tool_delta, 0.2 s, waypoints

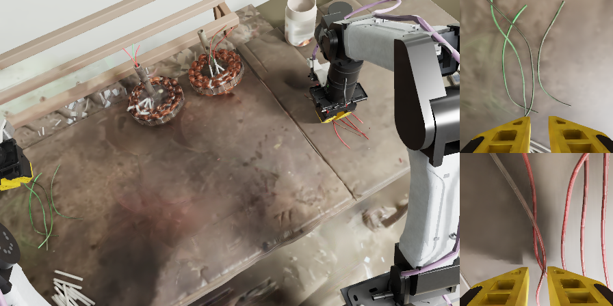R 161 694 450, -1 100 -1, 96 1 28, 14. L -479 598 279, 1 100 -1, 92 0 40, 13. Camera 714, -9 88 47, 99 10 0

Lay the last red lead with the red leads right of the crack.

R495501441499499501501 L500500499500500500501
